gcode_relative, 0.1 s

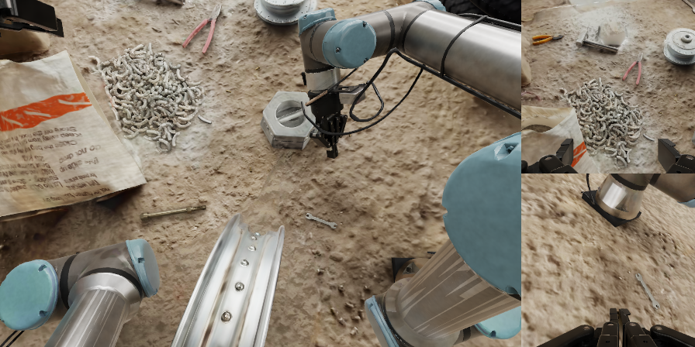R 332 -179 109, -65 -24 -72, -64 69 34, 5. L 382 343 450, 51 0 -86, 1 -100 1, 88. Camera 72 3 770, 29 0 -96, 2 -100 0

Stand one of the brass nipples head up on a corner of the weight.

T1 G91 G1 X2.0 Y1.9 Z0.4 A-0.4 B0.2 C0.1 S0.0
